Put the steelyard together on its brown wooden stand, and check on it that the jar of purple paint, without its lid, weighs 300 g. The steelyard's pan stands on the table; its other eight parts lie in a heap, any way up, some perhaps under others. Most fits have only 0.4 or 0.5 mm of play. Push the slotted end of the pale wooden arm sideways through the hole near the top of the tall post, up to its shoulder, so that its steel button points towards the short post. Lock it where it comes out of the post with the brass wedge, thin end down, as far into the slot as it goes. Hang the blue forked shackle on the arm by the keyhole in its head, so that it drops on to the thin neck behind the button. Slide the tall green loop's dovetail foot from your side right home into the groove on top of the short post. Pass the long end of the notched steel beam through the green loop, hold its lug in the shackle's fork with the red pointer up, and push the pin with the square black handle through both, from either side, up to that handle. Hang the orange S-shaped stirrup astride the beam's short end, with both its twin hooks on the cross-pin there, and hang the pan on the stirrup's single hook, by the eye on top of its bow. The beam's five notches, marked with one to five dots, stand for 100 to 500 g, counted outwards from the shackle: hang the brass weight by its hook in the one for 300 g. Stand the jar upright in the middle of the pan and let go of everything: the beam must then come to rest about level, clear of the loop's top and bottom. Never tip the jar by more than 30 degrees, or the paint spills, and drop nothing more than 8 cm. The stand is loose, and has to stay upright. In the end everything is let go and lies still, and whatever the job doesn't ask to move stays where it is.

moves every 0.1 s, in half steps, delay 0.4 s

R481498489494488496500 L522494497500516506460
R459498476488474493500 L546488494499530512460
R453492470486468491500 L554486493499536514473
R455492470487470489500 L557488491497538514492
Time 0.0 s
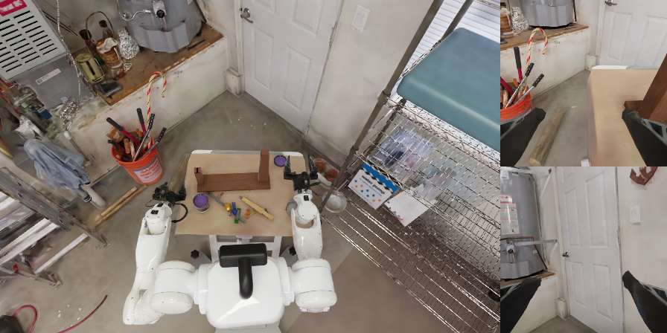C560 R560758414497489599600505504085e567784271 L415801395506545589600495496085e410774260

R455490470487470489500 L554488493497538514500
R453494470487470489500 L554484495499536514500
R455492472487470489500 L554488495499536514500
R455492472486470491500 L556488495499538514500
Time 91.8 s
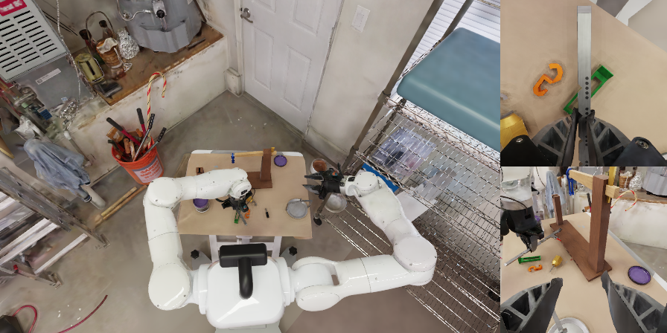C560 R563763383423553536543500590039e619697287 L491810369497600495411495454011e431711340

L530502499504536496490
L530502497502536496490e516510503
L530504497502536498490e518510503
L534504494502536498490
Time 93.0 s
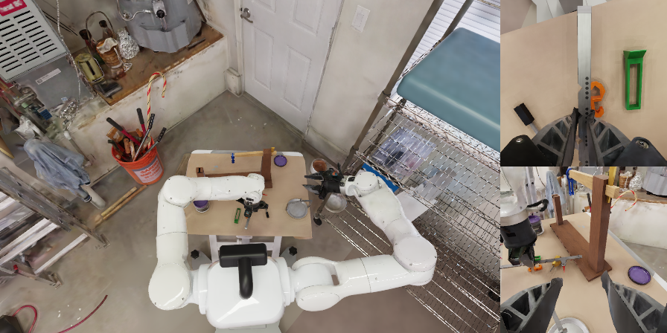C560 R563763383423553536543500590039e619697287 L509810368500600502405500531011e443712342

L510518494498508498490
L508522498500504500490
L506526496500504500490
L504518496
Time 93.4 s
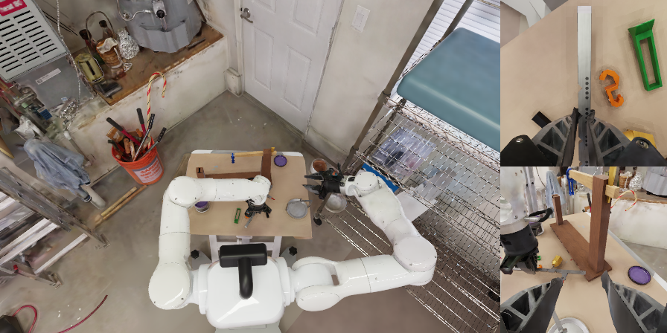C560 R563763383423553536543500590039e619697287 L514812367502600503415500553011e446714342

L500516498
L500516498
L500520498
L502520498
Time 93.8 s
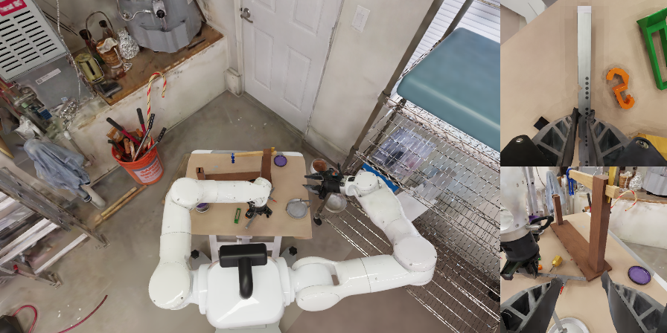C560 R563763383423553536543500590039e619697287 L516816367503600503417501556011e447716342

L502514498
L502508498e508496500
L500504498e508492500
hold
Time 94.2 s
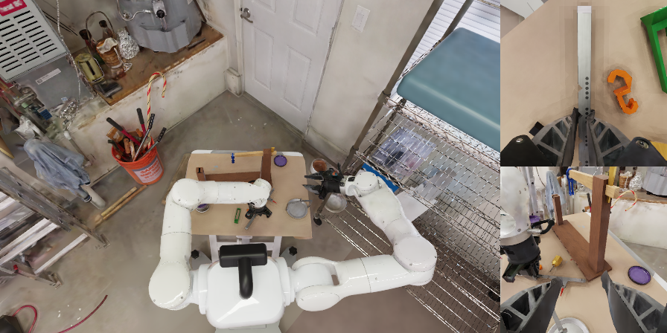C560 R563763383423553536543500590039e619697287 L516818367503600503417501556011e448718342

hold
hold
hold
hold
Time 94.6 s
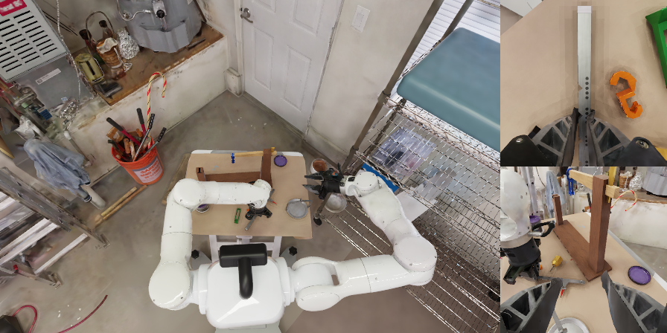C560 R563763383423553536543500590039e619697287 L516820367503600503417501556011e448718342

L502502500500502500514
L500502500500502500513
L500500502500500500510
L498500502
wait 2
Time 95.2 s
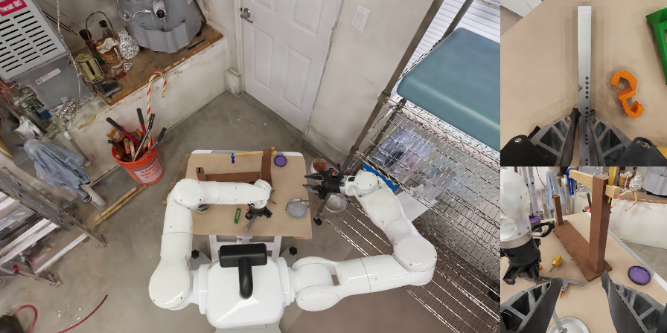C560 R563763383423553536543500590039e619697287 L516820367503600503418501557017e449718342

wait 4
R478512493488510505506 L500478498
R459524486476518509506 L500454498
R445530477471520511500 L498436502500498498500
R445528477471522511500 L496434502498494496500
R447528477472522509500 L486448503493484488500
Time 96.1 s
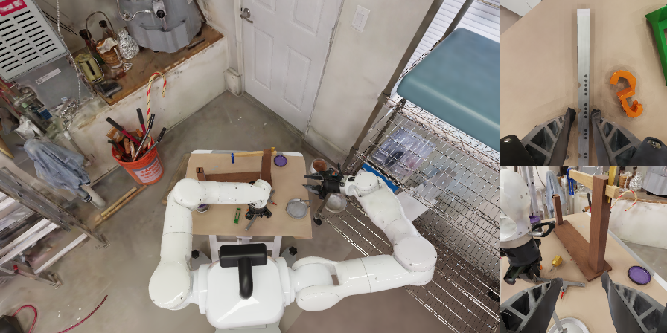C560 R563764383424553536544502590040e619697287 L516819367503600502417501556022e448717342

R447528477474522509500 L478462503489474481500
R447528477474524507500 L472472505487470481500
R447528477474526505500 L476476503487472481500
R449526478474526501500 L476478505487470481500
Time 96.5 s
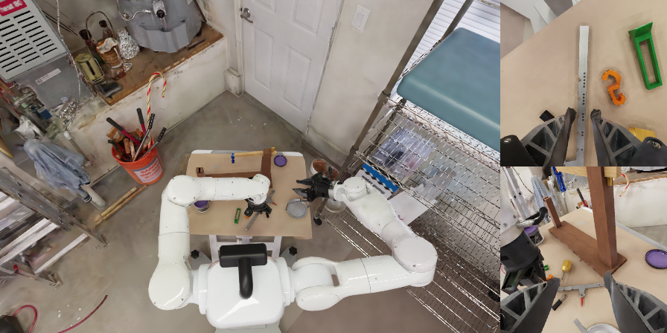C560 R553769380426556538557522579045e619697287 L515808366506600500415505553022e444711342

R449526478474526501500 L474478505487470479500
R449524480478526499500 L476476505487470479500
R451526478478528497500 L474476503487470481500
R449526478478528493500 L476478503487470481500
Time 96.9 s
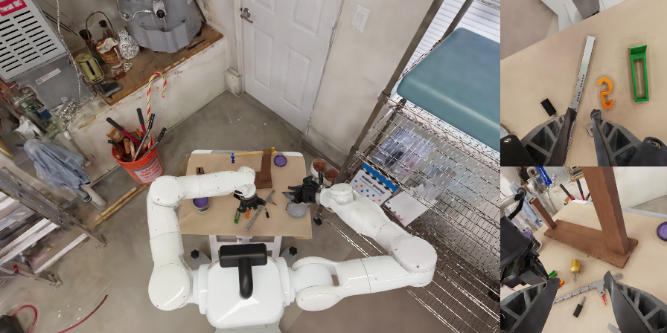C560 R543775377432561541570538561045e619697287 L509803367519598493408520533022e432710340

R447528477478526491500 L476478505487470481500
R443530473481526489500 L476478505487470479500
R441534473481526485500 L476478503487472479500
R435536471485522483500 L476482501487472481500
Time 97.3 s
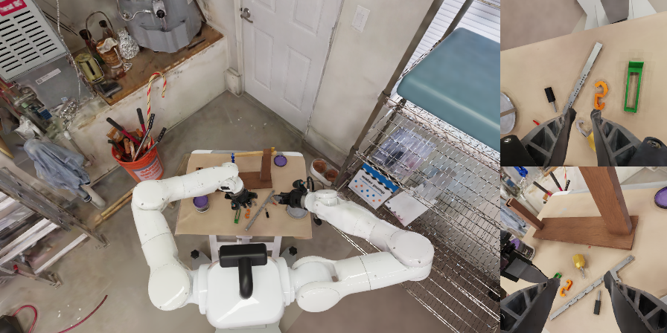C560 R535780373442569544582545537045e618696292 L503799369534593490407535509022e420710335

R433536471489520481500e419486604 L478482501487472483500
R453526476491512486500 L484488499491482488500
R451524478493510486500 L486488501492484490500e473516477
R449530482495516482500 L486486499491480488500
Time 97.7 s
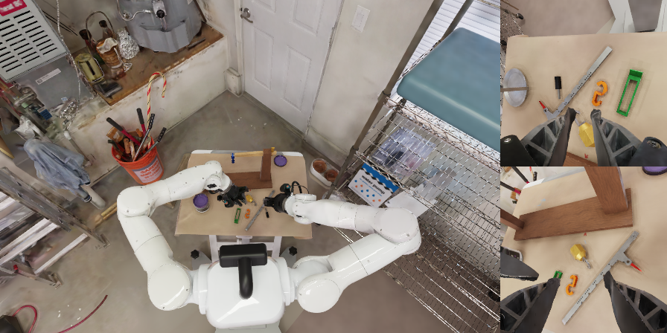C560 R524786370459579545591540512045e608689308 L498795370549586490413548486022e409712329

R445530477495512482500e422534574 L486486501491482488500
R445528481495510482500e427550565 L488486501493484488500
R437532481495512484500 L486486501493482488500
R433534477495510482500 L482488501491480488500
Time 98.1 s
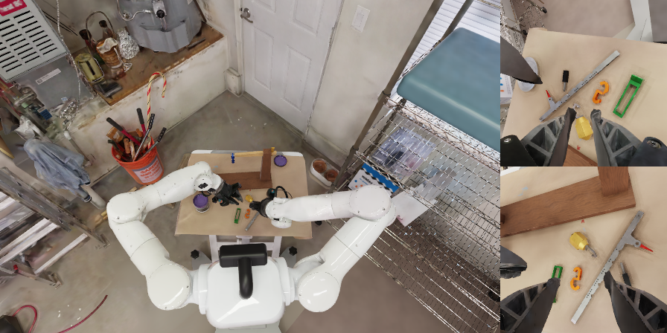C560 R514792365475586544596529498045e593687325 L493792371558581493422554469022e403713324

R437534477497510480500e402562545 L484486499491480486500
R437534481497508482500e408576536 L484486501491480486500
R433538475495510484500 L484486501491480488500
R459520488498506490500 L492492500494488494500
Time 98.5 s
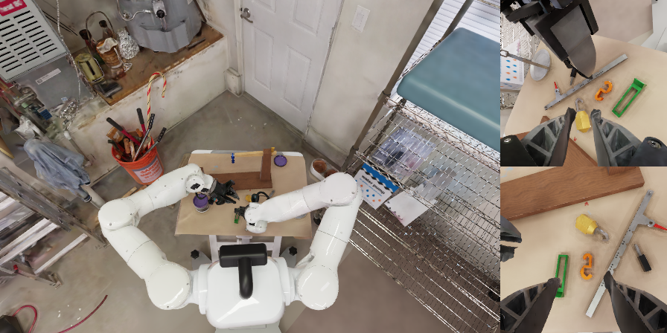C560 R505798361489590543598517490045e577693338 L490790371565576496430558458022e398715320

R484506497e490532504 L488488499492484490500
R504500504e516528503 L482482501489476483500
L472482505487470481500
L474480503485470481500
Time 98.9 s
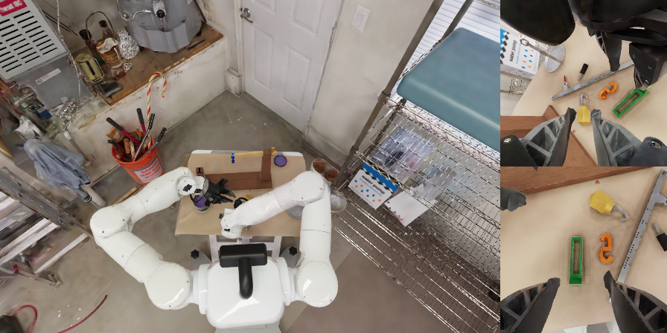C560 R492806356506591541599501483045e556705345 L486787372572569502444560444022e393716313

L474480503485470481500
L474480505487470481500
L474480503487472479500
L474480503487472479500
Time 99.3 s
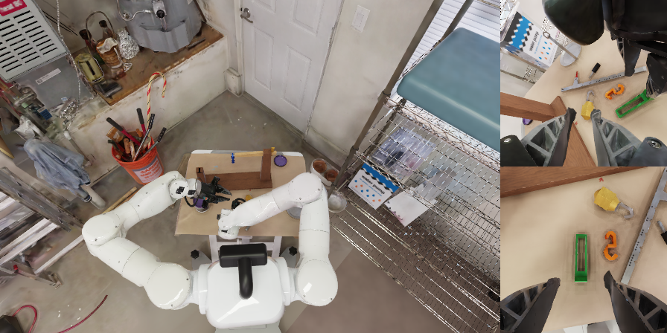C560 R491806356506591541599501483045e554709345 L481783373579561510462561430022e388717307

Re506512500 L474482503485470481500
Re506512500 L476482501485470481500
L474480501487472481500
L474482501487472481500
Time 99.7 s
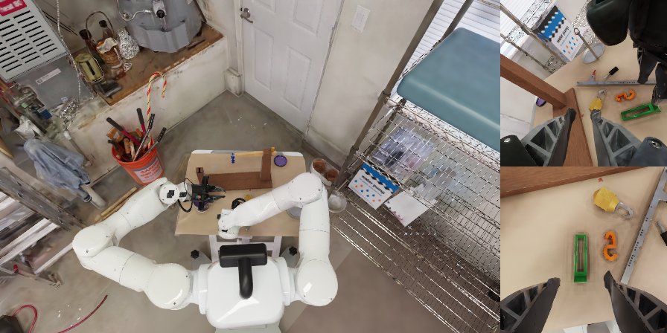C560 R491806356507591541598501483045e555709345 L475779375583551522487557419022e384718298

L474482503485470481500
L476482501485470481500
L476482501487472481500
L476482501485472481500
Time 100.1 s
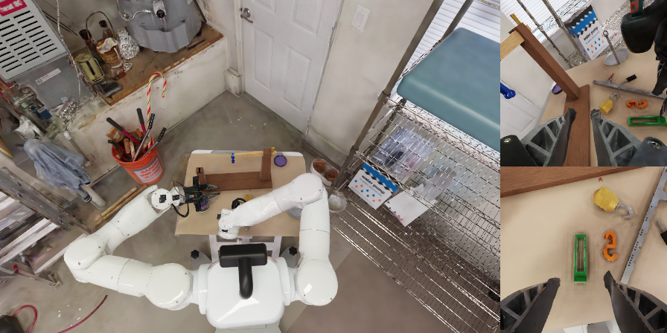C560 R491806356507591540598501483045e555710345 L469775376583542536513548413022e381719289

L474482503485472481500
L474480501487472481500
L474482501487470481500
L476482501485472481500
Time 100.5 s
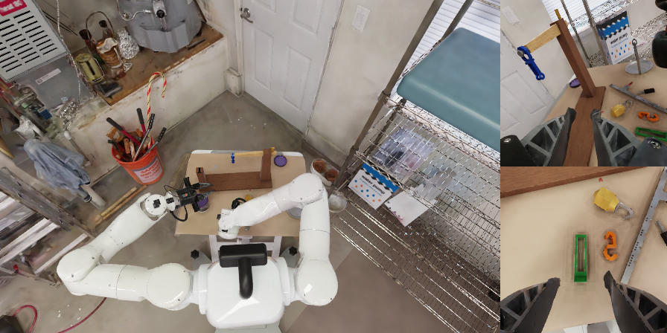C560 R491806356507591540598501483045e555710345 L463771377579535550538536415022e379719280

L480484501487474483500
L482484501491478486500
L488486499493484488500
L494492500494492494500
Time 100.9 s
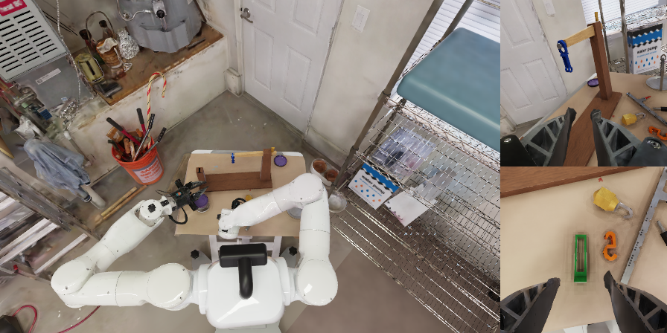C560 R491806356507591540598501483045e555710345 L457767378571530563560521423022e379719272

L496492500496492494500
L492488502496490492500
L492488502494488492500
L492490502494488494500
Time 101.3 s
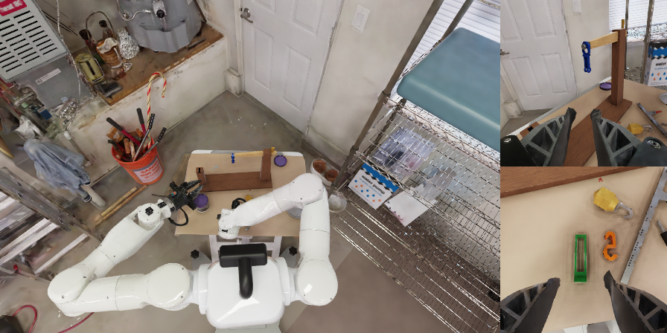C560 R491806356507591540598501483045e555710345 L453765379564529571572509431022e379719267

L494488500496490494500
L498492500498496496500
L502494500
L504496500
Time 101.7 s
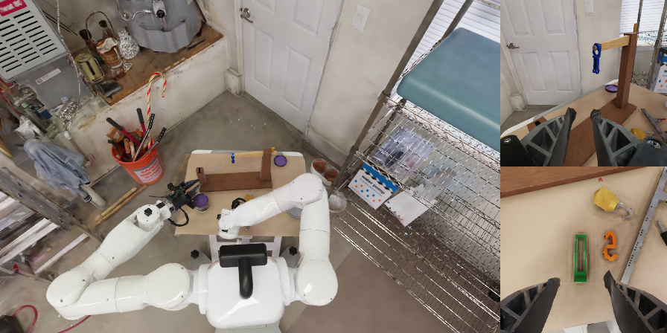C560 R491806356507591540598501483045e555710345 L451764379559528575578503437022e379719265

hold
hold
hold
R500524506500500500493
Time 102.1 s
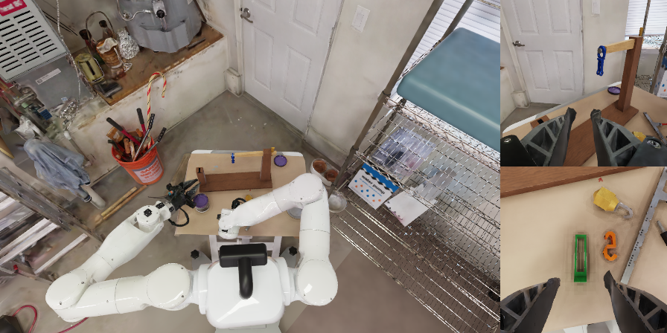C560 R491806356507591540598501483045e555710346 L450763379558528577580500440022e379719264

R499542512500500500493
R502540508
R500532506
R500528508
R500526506
R500518506
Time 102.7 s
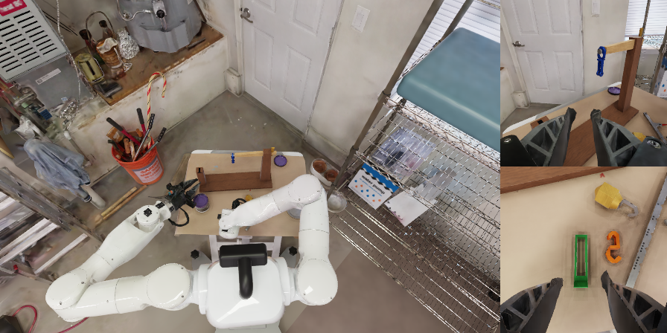C560 R491811358507591540598501482039e555713346 L450762379558528577580500440022e379719264

R500516504
R500514504
R500514504
R498514504
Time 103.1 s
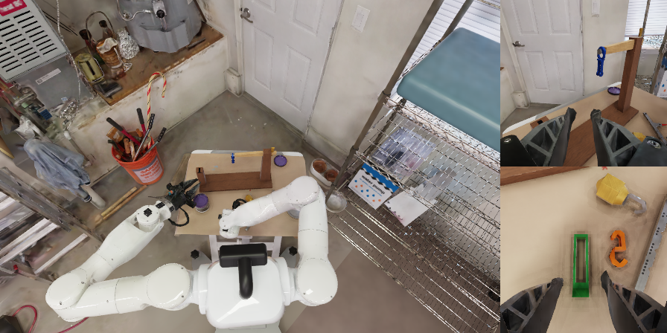C560 R491816360507591540598501482039e554716346 L450762379558528577580500440022e379719264

R498514504
R498510502
R498504500
hold
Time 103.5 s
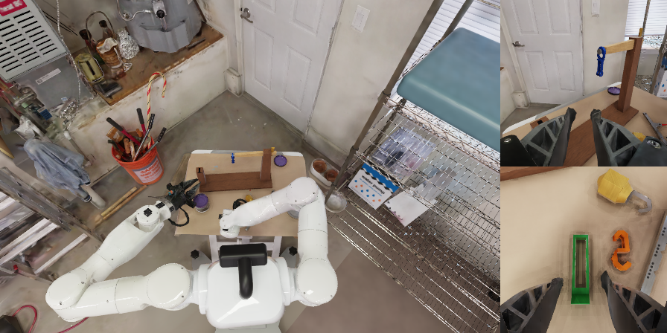C560 R492818361507591540598501482039e554718346 L450762379558528577580500440022e379719264

hold
hold
hold
hold
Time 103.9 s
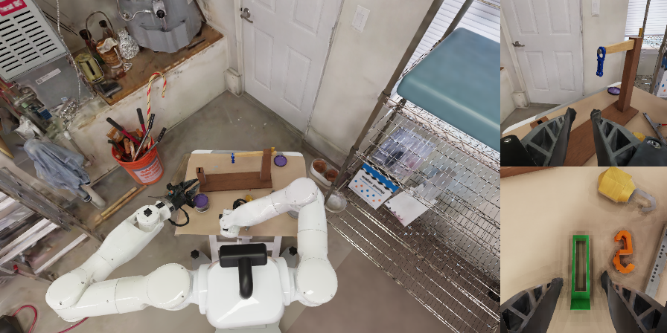C560 R491820361507591540598501482039e554718346 L450762379558528577580500440022e379719264

hold
R500500500500500500462
R500500500500500500462
R500500500500500500476
R500500500500500500484
R500500500500500500484
R500500500500500500484
hold
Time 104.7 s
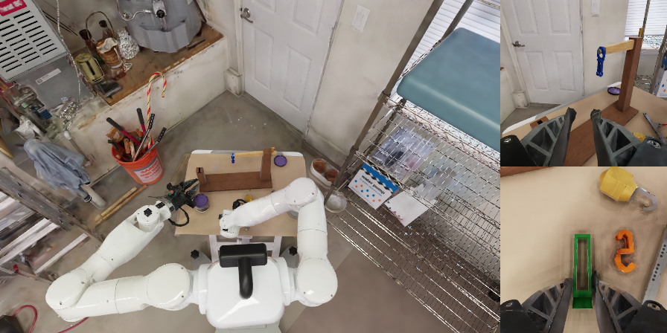C560 R491820361507591540598501482017e554718346 L450762379558528577580500440022e379719264

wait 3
R500476500 L512480499504514504520
R500452500 L524462499508530510520
R500434506508494502490 L522450507511534513511
R502430510514486505490 L520450507511532513500
R506438510518476507490e540458494 L520450507511532513500
R505446514522472509490 L522450507511534513500
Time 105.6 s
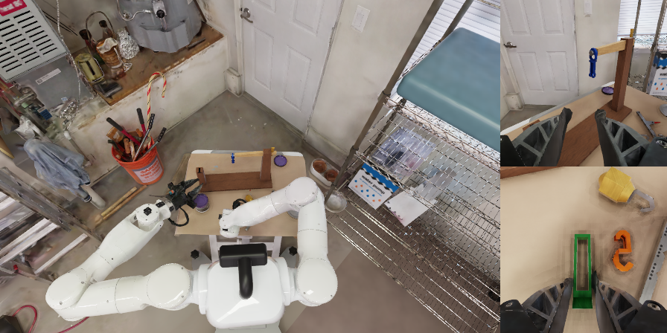C560 R491817361507591540598500483017e554717346 L453760378564528572574502433035e379719265

R508454510522472507490 L520450507511532513500
R508454510524470507490 L520452507511532513500
R507456512524470507490 L522452507511534513500
R510458510522472505490 L522450507511534513500
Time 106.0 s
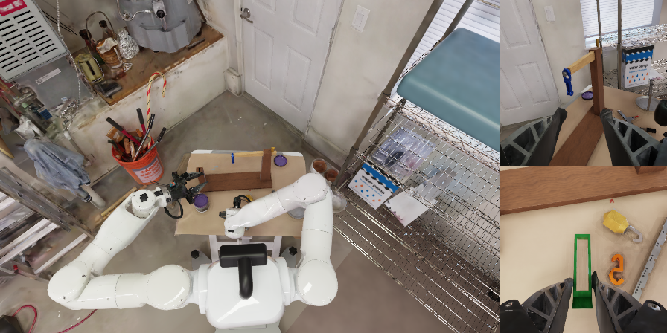C560 R491805363497586550600506495017e560708345 L459750378578530555554513417041e379718272

R510456510522472505490 L522448507511532513500
R509454512524472507490e555476477 L522450509511532513500
R509454512524472507490e559480473 L524450507511534513500
R510458510522472507490 L524450507511534513500
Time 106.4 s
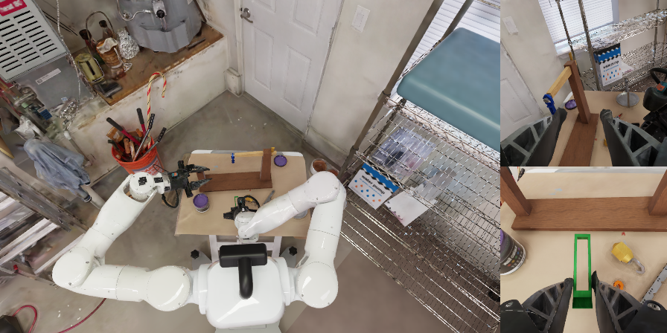C560 R492795366480576562598510518017e568700342 L465741378587534536529523407041e380715282

R509456512522472507490 L530456507512532511500e531488570
R511456513522474507490 L538462510512530511500e535490570
R511456513522474507490 L544488508506518506500
R511456513522474507490 L544508508502506502500
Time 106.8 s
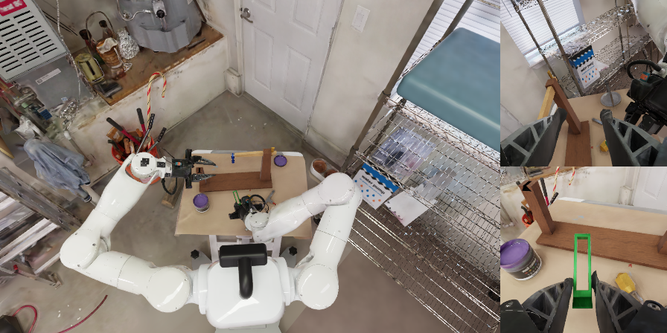C560 R492786369462563568591510541017e578695338 L470731377590540515502531405041e383711295

R511456515524474507490 L524514505
R511456517524474507490 L508512500
R511456519524474507490e550502458 L498506502
R511454521524474507490e548506460 L498506502
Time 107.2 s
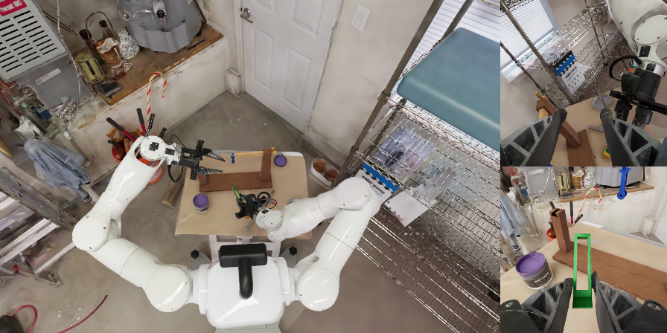C560 R493776371444549567579507561017e588690331 L479725378589545502484536408041e389709307

R513454521524474507490 L498506502
R511452521524474507490 L498506502
R511454521524474507490 L498504502
R511452521526474509490
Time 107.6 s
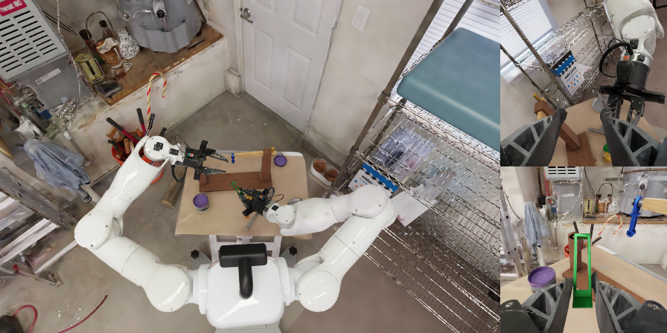C560 R493767373428535560564499577017e596689323 L481726378589545501483536408041e389709308

R511452523526474509490
R511454523524474507490
R509458520522476507490e510518496
R507464518520482507490e510522498
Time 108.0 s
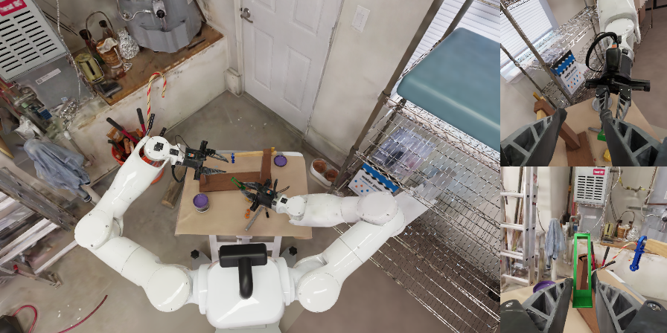C560 R494758375415521548546488588017e602689318 L481727378589545501483536408041e389709308

R507470514516486507490
R504480508508492502490
R504484508506494502490
R502482506508490502490
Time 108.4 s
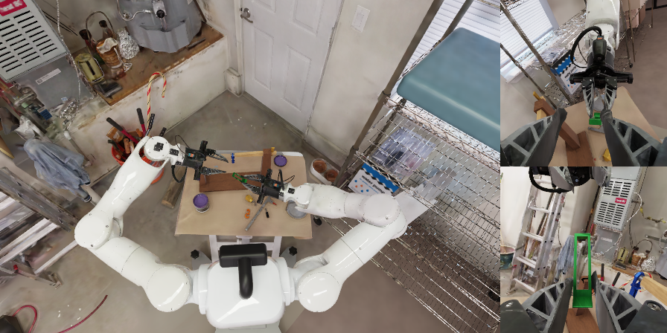C560 R495749378406510533530476592017e603691317 L481727378589545501483536408041e389709308

R502484510510490502490e506522502
R502484508508492504490e510526500
R504482508508494504490
R504482508508492504490
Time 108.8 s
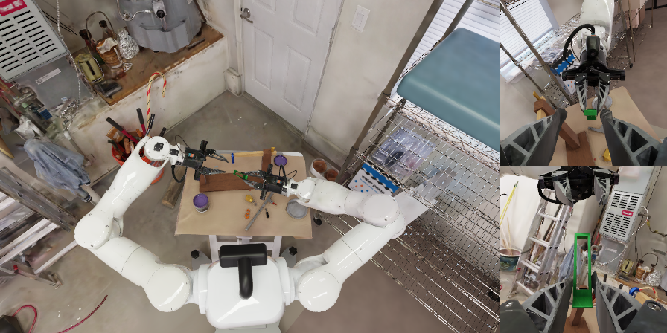C560 R496745379404505526523471593017e603693318 L481727378589545501483536408041e389709308

R502488506506494502490
R502496504e508514496
Re510514494
R502496502
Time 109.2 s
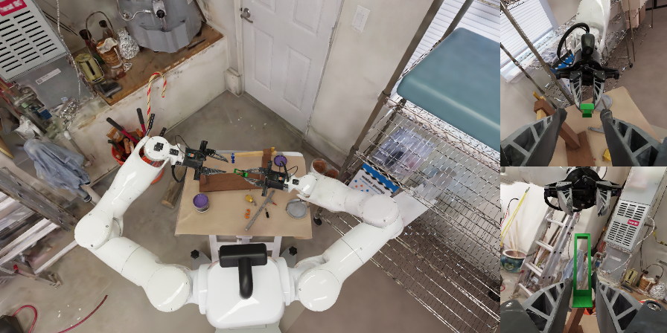C560 R496742380402502520518466592017e604696318 L481727379589545501483536408041e389709308

hold
hold
hold
L520510499
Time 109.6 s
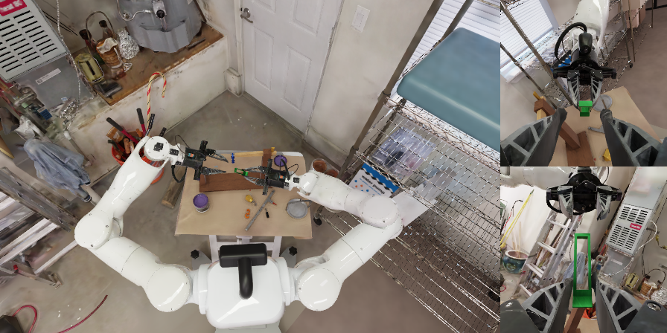C560 R496742381402501518516464592017e604697319 L481727379589545501483536408041e390709308

L536518500502500500500
L538520492
L530516491
L526514495500500502500
L526514495
L522510495
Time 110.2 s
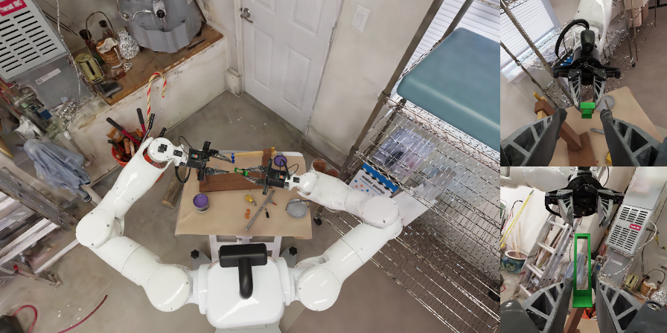C560 R496741381402501518516464592017e605697319 L484729379589545503484537408041e390709309

L518508495
L516508495
L518508497
L518508497
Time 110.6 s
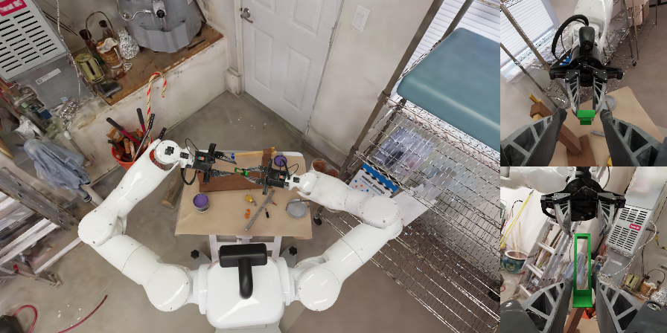C560 R496741381402501518516464592017e605697319 L489732379589546503485537408041e391710311

L512506497
L506504494
L504502496
L504500496
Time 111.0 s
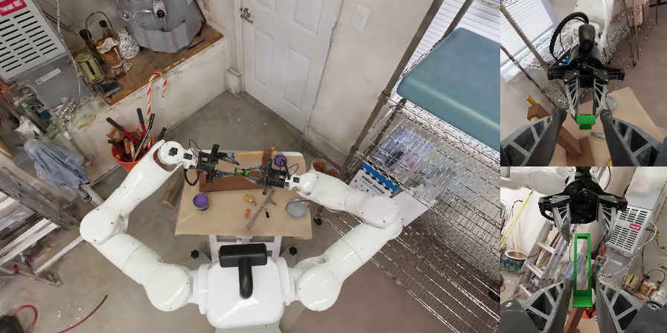C560 R496741381402501518516464592017e605697319 L492733379589546503484537408041e392710312

L504500496
L504500496
L504500498
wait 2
L500500500500500500460
L500500500500500500460
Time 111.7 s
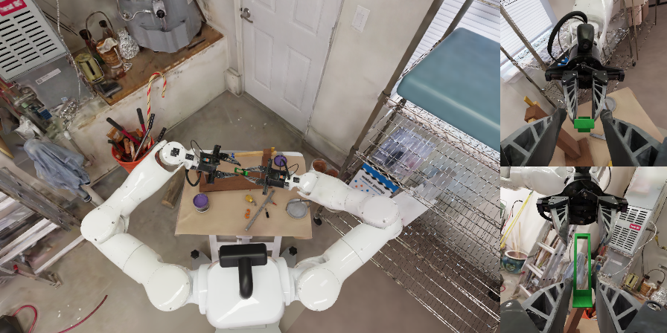C560 R496741381402501518516464592017e605697319 L493734379589546503484537408041e392710312

L500500500500500500473
L500500500500500500483
L500500500500500500483
L500500500500500500483
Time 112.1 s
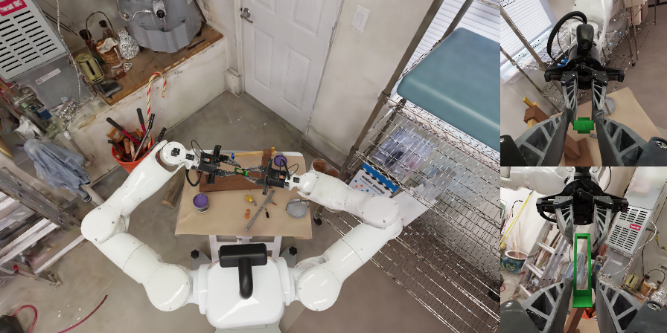C560 R496741381402501518516464592017e605697319 L493734379589546502484537408028e392710313

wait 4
R500500500500500500518
R500500500500500500518
R500500500500500500515
hold
hold
hold
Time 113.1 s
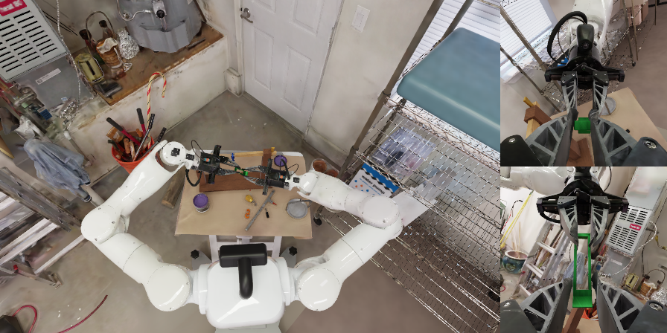C560 R496741381402501518516464592025e605697319 L493734379589546503484537408018e392710313

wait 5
R514500499 L476518507496494508490
R530500495 L453538516491490516490
R538500494 L441544521489488519490
R522498497e521518479 L463524514493492512490
R520498495e521522477 L463522514494492510490
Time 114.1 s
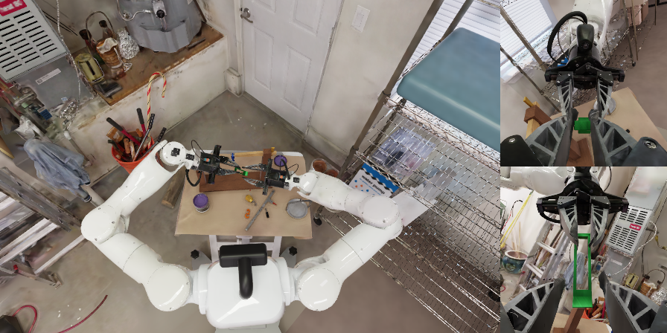C560 R497741381402501518516464592034e605698318 L492734379588547503484536408018e392710312

R528498493 L451534518489488515490
R536500494 L439544523489486519490
R522500497 L463524514493492512490
R524504499496506500500 L463524514494492510490
